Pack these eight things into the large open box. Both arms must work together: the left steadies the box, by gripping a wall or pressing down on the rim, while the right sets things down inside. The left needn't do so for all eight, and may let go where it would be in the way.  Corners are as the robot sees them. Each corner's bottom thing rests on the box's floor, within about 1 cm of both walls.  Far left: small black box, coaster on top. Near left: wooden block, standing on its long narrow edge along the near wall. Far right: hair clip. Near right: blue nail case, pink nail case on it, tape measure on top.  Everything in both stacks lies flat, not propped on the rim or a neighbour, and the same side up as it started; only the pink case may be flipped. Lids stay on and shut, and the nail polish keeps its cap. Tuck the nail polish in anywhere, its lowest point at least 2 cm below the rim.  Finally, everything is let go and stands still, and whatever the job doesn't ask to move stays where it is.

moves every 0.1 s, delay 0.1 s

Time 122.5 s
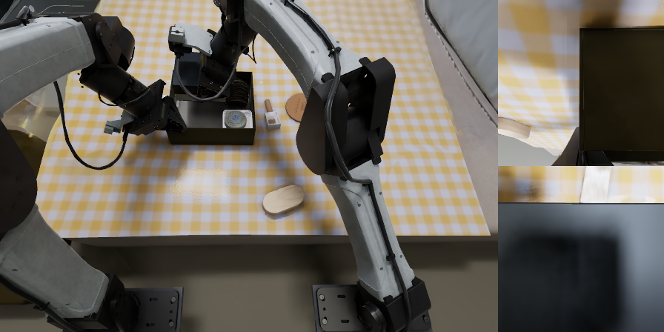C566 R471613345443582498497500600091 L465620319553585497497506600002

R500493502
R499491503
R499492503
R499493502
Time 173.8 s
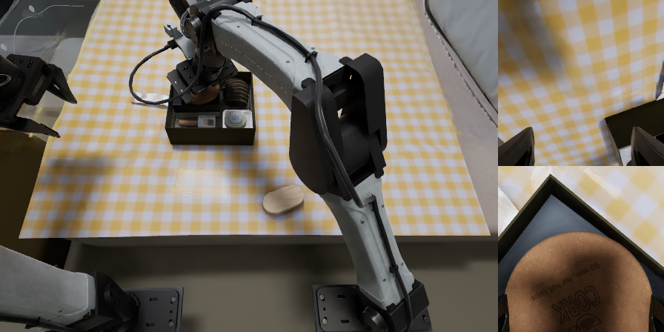C566 R468621349467590527575508566092 L417598311516598508525488596066

hold
hold
hold
hold
R501500500500500500514
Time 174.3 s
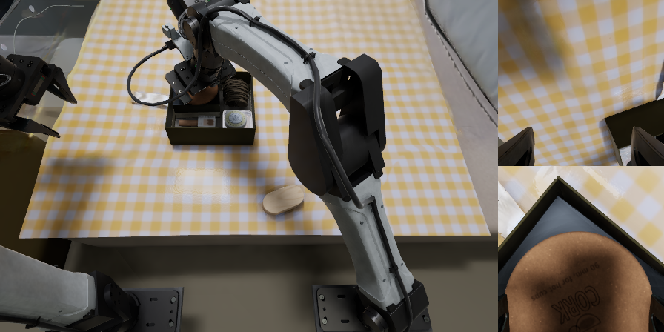C566 R468621349467590527575508566092 L417598311516598508525488596066

R501500500500500500506
R501500500500500500505
R501498500
R501498500
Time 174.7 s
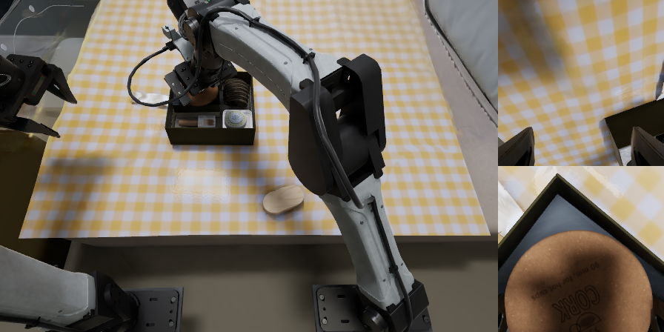C566 R468621349467590527575508566097 L417598311516598508525488596066

R501498500
R503496498
R505495495
R508490492
R511486488
R512475489
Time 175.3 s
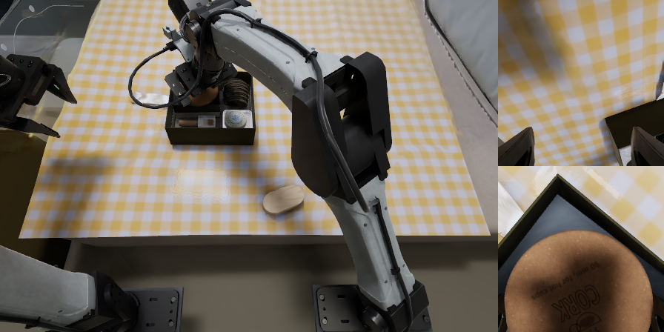C566 R468621348466590528575508566097 L417598311516598508525488596066

R511464492
R514450489498500498500
R517437486499501499500
R525449475496503497500
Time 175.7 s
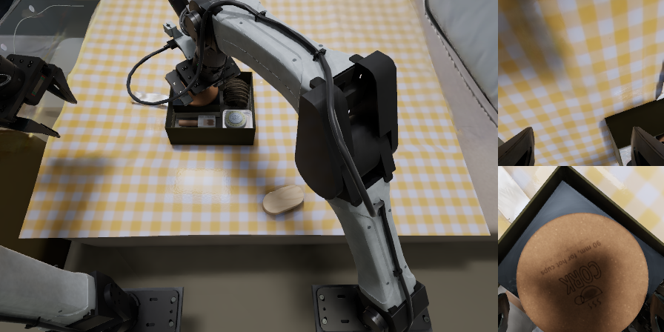C566 R470614346467591526575508566097 L417598311516598508525488596066

R533464463492504494500
R535473460490505493500
R536479458489506493500
R537484458489507493500
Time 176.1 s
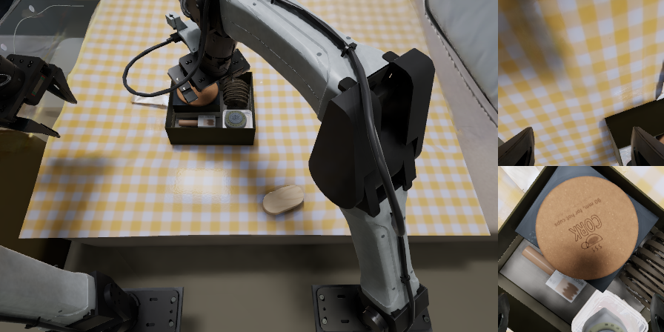C566 R477609336474595519577509563097 L417598311516598508525488596066

R537486456489507493500
R537483457490508493500
R537482458490508493500
R537483458490508493500
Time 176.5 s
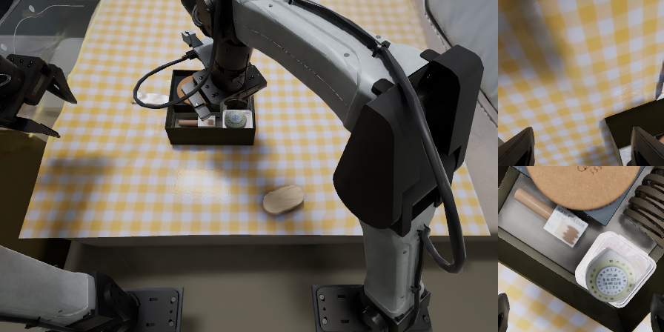C566 R486609324482598510582510557097 L417598311516598508525488596066

R537485457489508493500
R538486456489508493500
R538486456489508492500
R539490456487509491500
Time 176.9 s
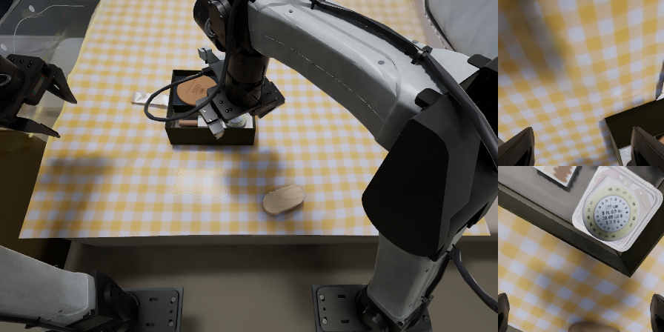C566 R495609313489599500585510551097 L417598311516598508525488596066

R540493456485509490500
R534495464487508491500
R533501465486507490500
R531506465485506491500
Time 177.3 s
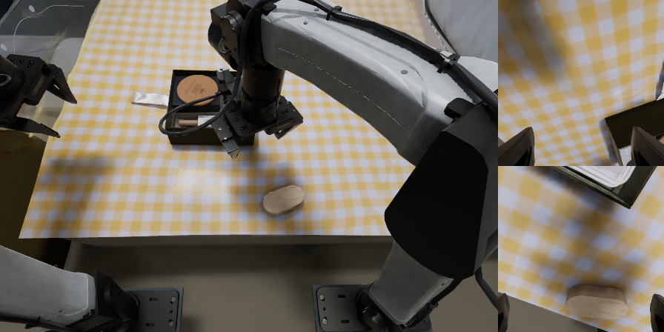C566 R503612304497599489589508545097 L417598311516598508525488596066

R531508465485505491500
R528508469486505491500
R523505474487504492500
R519504478488504493500
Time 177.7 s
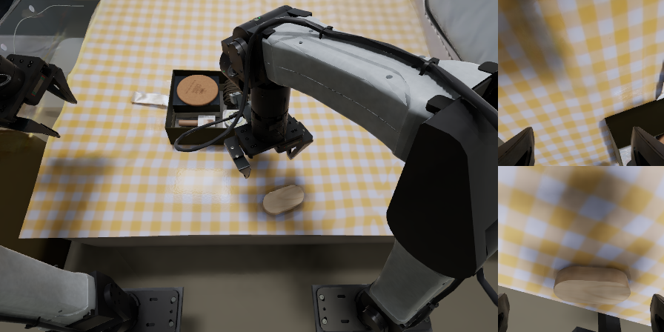C566 R509619296504597478591506542097 L417598311516598508525488596066

R517504480488504494500
R516504481488503494500
R515504482488503494500
R515505483488503493500
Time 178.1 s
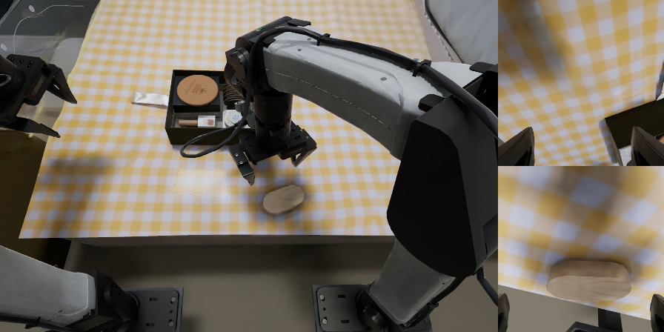C566 R510621294507596474591505541097 L417598311516598508525488596066

R515505483488503493500
R514505483488503493500
R514504483488503494500
R514503484489503494500
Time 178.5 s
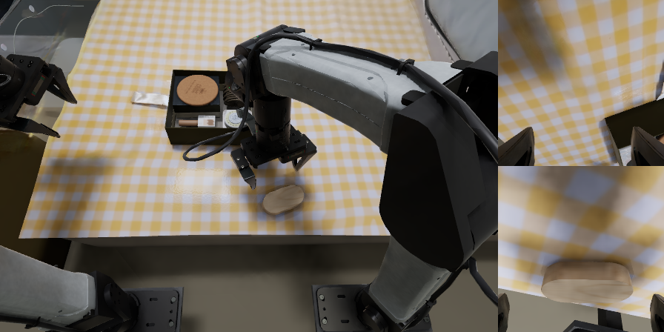C566 R511624293509595470591504540097 L417598311516598508525488596066

R513500485490503495500
R511498487491503495500
R510496488492503496500
R510496488492503496500
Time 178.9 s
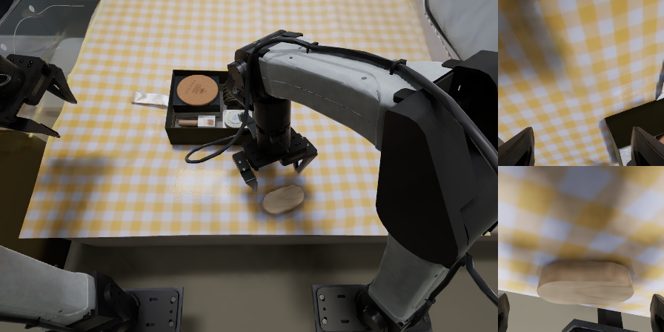C566 R512625292510594469592503539097 L417598311516598508525488596066

R510496488492503496500
R510496488492502496500
R510496488492502496500
R507496489493501497500
R504495491495501498500
R502496494497501499500
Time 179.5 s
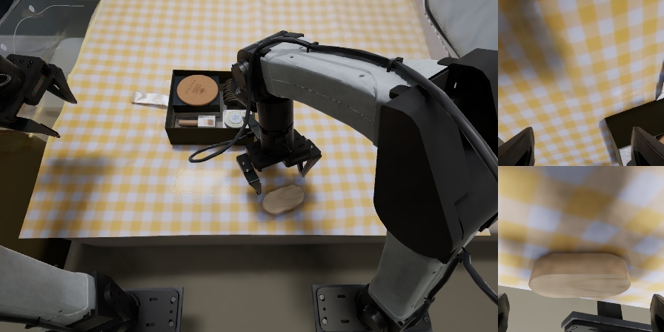C566 R515625290513592463592502538097 L417598311516598508525488596066

R500497497
R499498500
R499499501
R498499502
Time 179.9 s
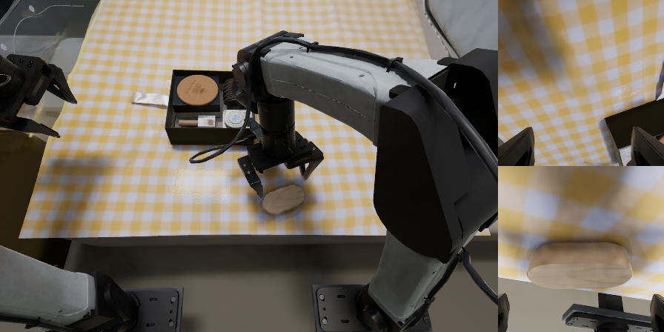C566 R515624289513591461593502537097 L417598311516598508525488596066

R498499502
R499499502
R499499502
R499499502
R499499502
R499499502
R499500502
R499500502
R499500502
R499500502
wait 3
R501508497495500499500
R503516493489500498500
R504522490489500498500
R505522487491499499500
R505518486494498500500
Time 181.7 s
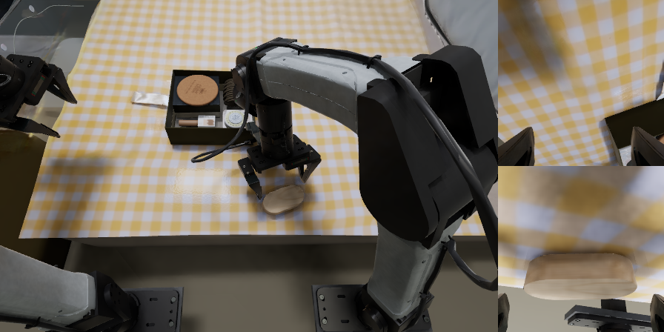C566 R515628288514588455594503535097 L417598311516598508525488596066

R504518487495498500500
R503515489497498501500
R502515490497498501500
R503515490497498500500
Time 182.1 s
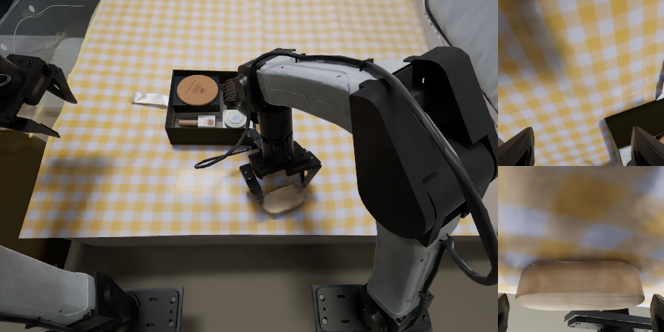C566 R516632286514588454594504535097 L417598311516598508525488596066

R503515490497498500500
R503515489497498500500
R503515489497498500500
R502512490497498500500
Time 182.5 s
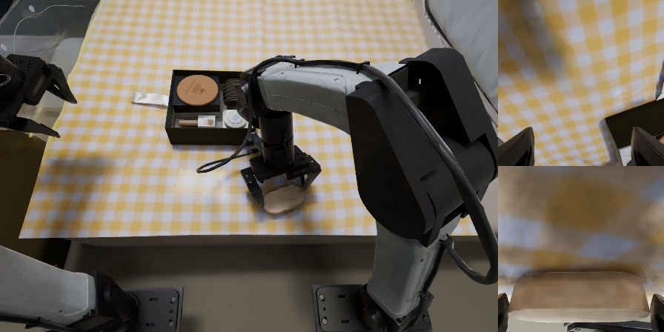C566 R517634286514588454594504535097 L417598311516598508525488596066

R502510492497498500500
R502508492497498500500
R502508491497498500500
R502507490497498500500
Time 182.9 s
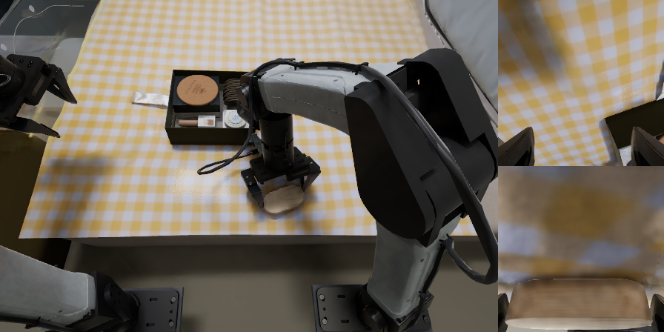C566 R516635286513588455594504535097 L417598311516598508525488596066

R503507490497498499500
R502505493497498500500
R501503497
R500502498
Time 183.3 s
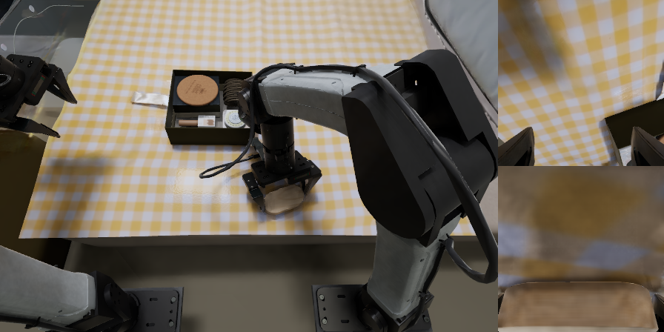C566 R517636284514587453593505535097 L417598311516598508525488596066

R500502498
R500502498
R500502498499499500480
R500502498499499500480
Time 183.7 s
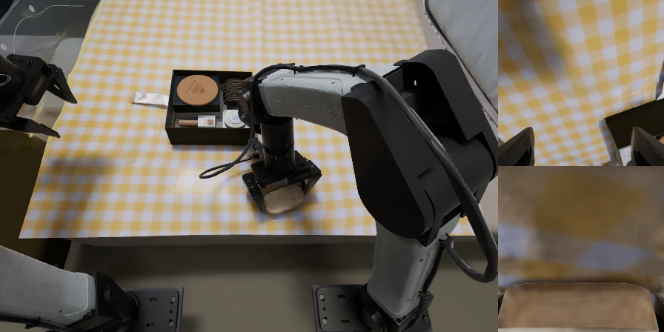C566 R517636284514587453593505536091 L417598311516598508525488596066

R500502499499500500487
R500502499499500500488
R500502499499500500488
R499490501503500501490
R499478503506500502490
R497468508512500504490
R495458512518500506490
R495460514524501508490
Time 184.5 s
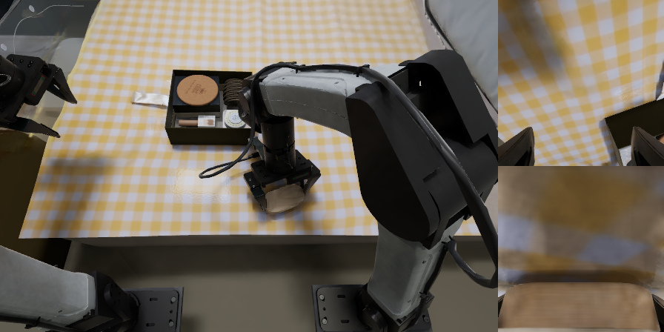C566 R516632285511590457593506536091 L417598311516598508525488596066

R497470513527501508490
R498482514528502507490
R497487519529503507490
R494488525532504508490
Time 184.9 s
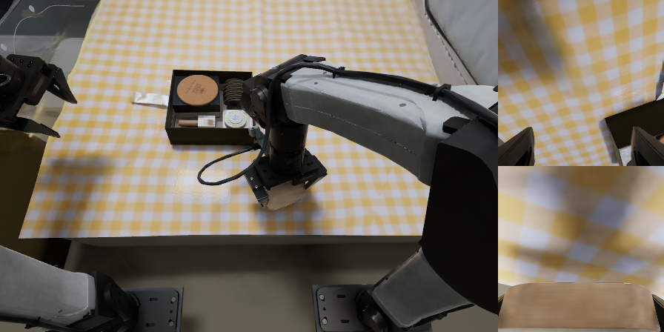C566 R516627285504597475592507539091 L417598311516598508525488596066

R493487528533505510490
R492486530534505510490
R490486532535505511490
R489485533535505511490
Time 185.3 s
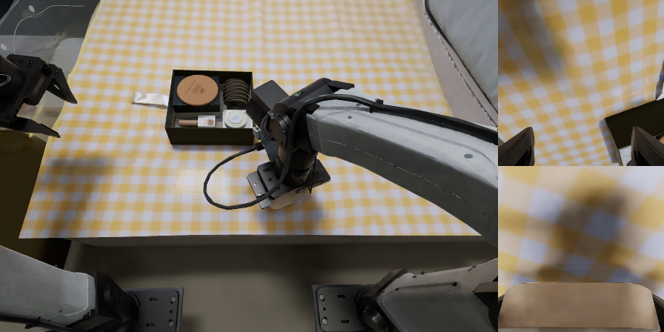C566 R516628287496600497592505540091 L417598311516598508525488596066

R489483534536505512490
R488481536537506513490
R487479536537506514490
R486477537538506514490
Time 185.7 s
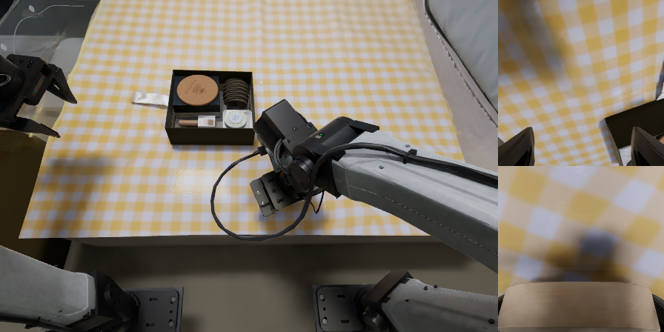C566 R516630288489597519591502541091 L417598311516598508525488596066

R485474538538506515490
R484473541539507516490
R483471545539507517490
R485471540531507514490
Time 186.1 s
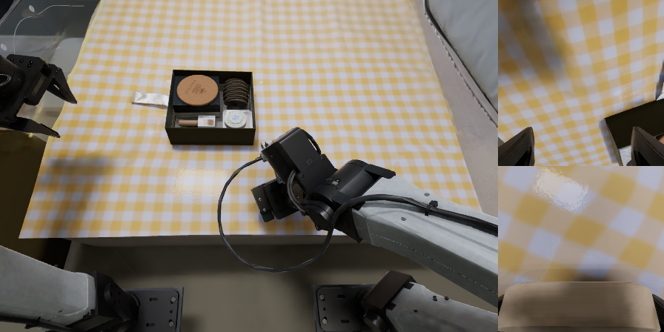C566 R514631292480588543591500542091 L417598311516598508525488596066

R488473537528507513490
R489475533527506512490
R490476531527506512490
R492476526522505510490
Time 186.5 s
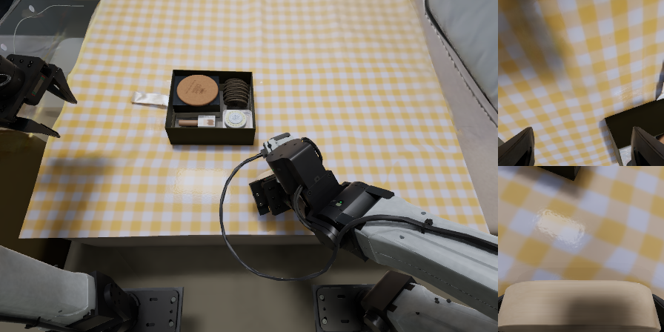C566 R512631297475577558592500540091 L417598311516598508525488596066

R493478524521505509490
R493479524522505509490
R493480524524505510490
R494480521520504509490
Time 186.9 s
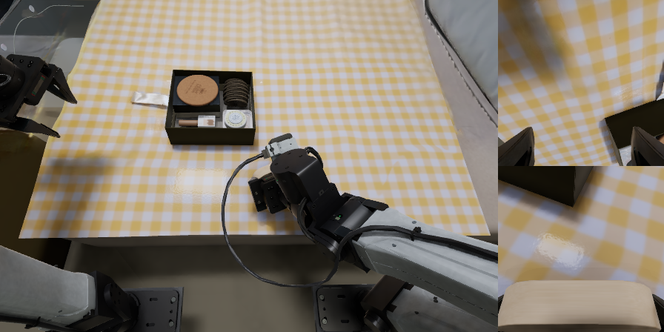C566 R511630301471567569592500539091 L417598311516598508525488596066

R496480517515504507490
R500500500500500500490
R500500500500500500490
hold
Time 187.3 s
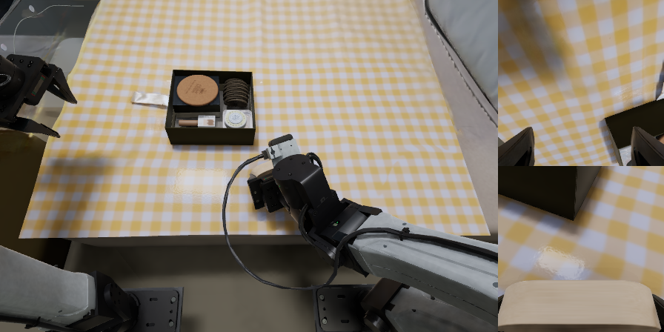C566 R510630301470564571592500539091 L417598311516598508525488596066

hold
R501499500500501500514
R501499500500501499508
R501499500500501500506
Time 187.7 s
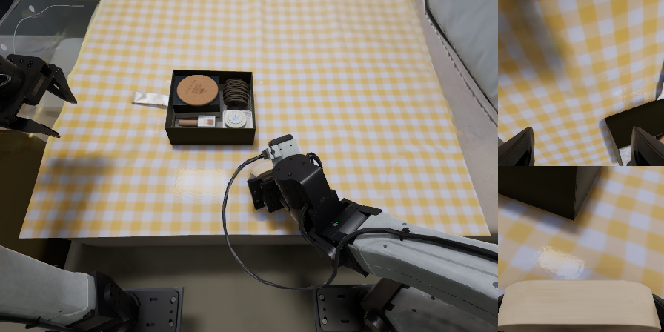C566 R512633300472567569592499539097 L417598311516598508525488596066

R497491504503501502500
R495488506504501504500
R496488506504501504500
R496476506504501504500
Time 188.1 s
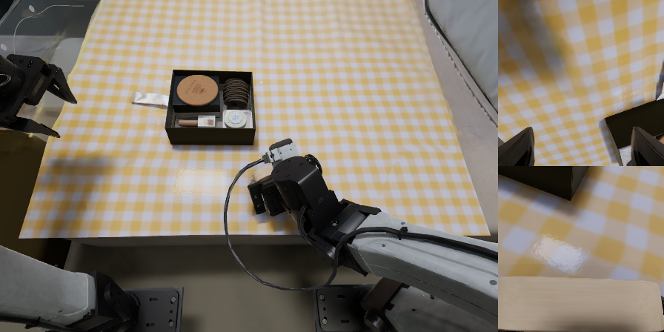C566 R512633300472568568592499539097 L417598311516598508525488596066

R496465506504501503500
R495448507504500503500
R495438507503501502500
R498451505500494499494
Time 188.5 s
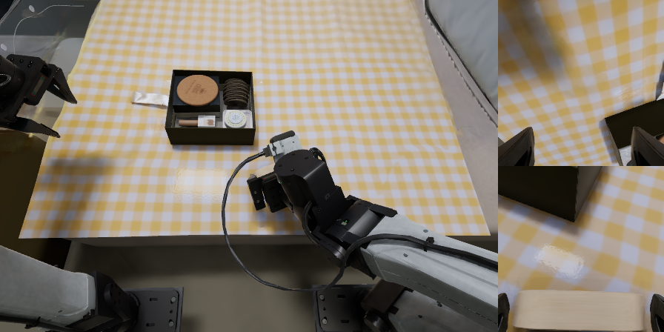C566 R510620301469564571592501539097 L417598311516598508525488596066

R502471501496487496494
R504491497494480493488
R503495497494476493492
R497490498495473495488
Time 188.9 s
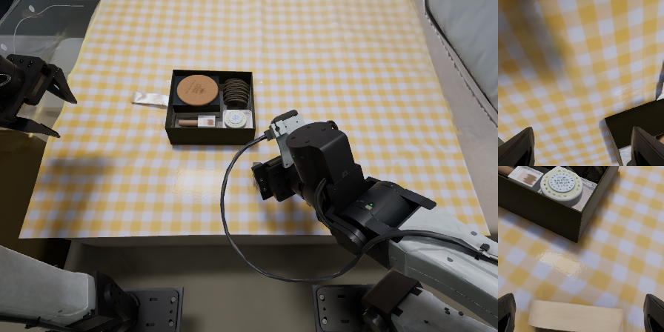C566 R512616301465569563586498550084 L417598311516598508525488596066

R493485500497471497492
R492486501497470497488
R492492499496470496491
R493494498496470496487
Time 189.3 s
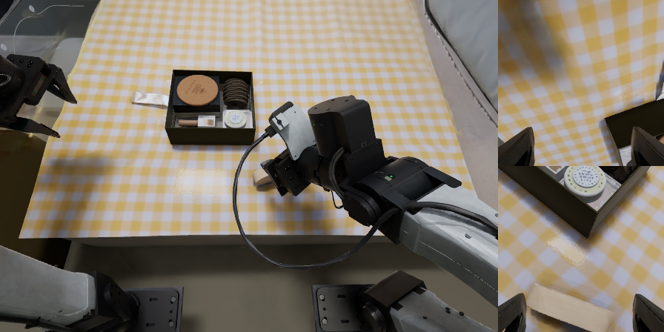C566 R512613302454574549571497570069 L417598311516598508525488596066

R494493497496470497492
R496493497496470497479
R496493497495470498482
R497495496495470498491
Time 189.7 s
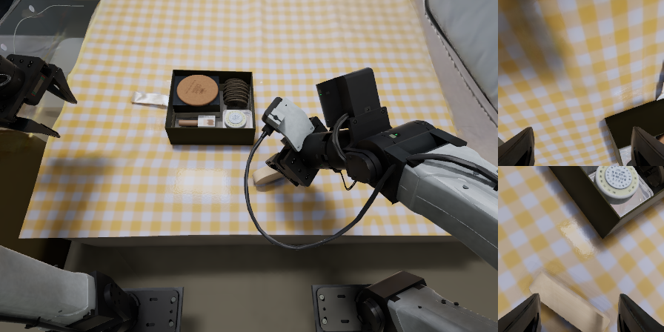C566 R511612302447579533550497587045 L417598311516598508525488596066

R497496495495470498500
R499497493495470497500
R499497493496471497500
R501498493497471496500
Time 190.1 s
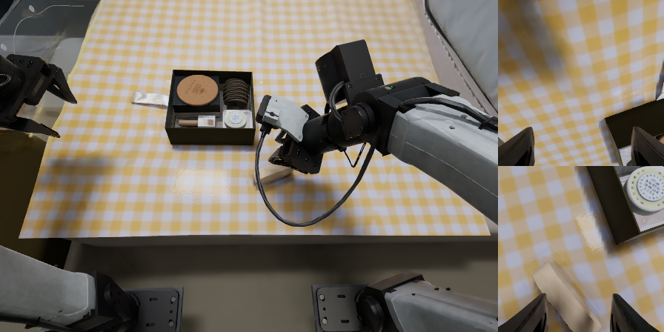C566 R511612303446583515524498597044 L417598311516598508525488596066

R502499493497472496500
R503501493497472496500
R504501493497473496500
R504502492496473496500
